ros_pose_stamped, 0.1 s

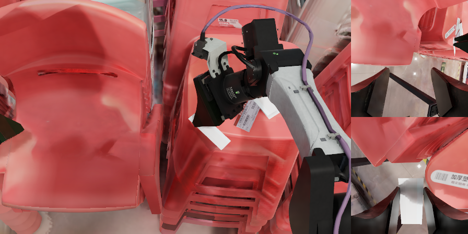R 421 -112 142, 18 65 -74, 69 -62 -38, 36. L 321 241 262, 69 -35 -63, 15 -78 60, 64. Camera 2 -1 928, 47 -6 -88, -3 -100 6
right_pose: {position: {x: 0.4208, y: -0.1116, z: 0.1424}, orientation: {x: -0.875, y: -0.323, z: -0.210, w: 0.292}}
right_gripper: {position: 0.0359}
left_pose: {position: {x: 0.3209, y: 0.2411, z: 0.2623}, orientation: {x: 0.883, y: 0.187, z: 0.336, w: 0.271}}
left_gripper: {position: 0.0643}

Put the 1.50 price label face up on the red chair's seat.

right_pose: {position: {x: 0.4169, y: -0.0808, z: 0.1804}, orientation: {x: -0.854, y: -0.240, z: -0.254, w: 0.386}}
right_gripper: {position: 0.0292}
left_pose: {position: {x: 0.3346, y: 0.2256, z: 0.2720}, orientation: {x: 0.829, y: 0.195, z: 0.369, w: 0.373}}
left_gripper: {position: 0.0616}
